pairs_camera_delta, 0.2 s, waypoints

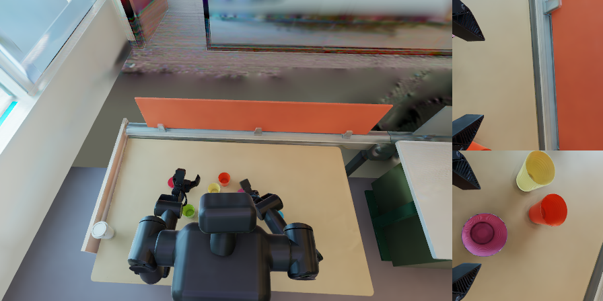R 96 275 1423, -23 4 97, 89 -40 22, 103. L -219 139 1433, 14 -40 91, 99 15 -8, 103. Camera 1481, -1 -49 -87

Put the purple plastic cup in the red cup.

R: position x=+8 y=-7 z=+12 rotation rx=+0.0 ry=+0.0 rz=+0.0
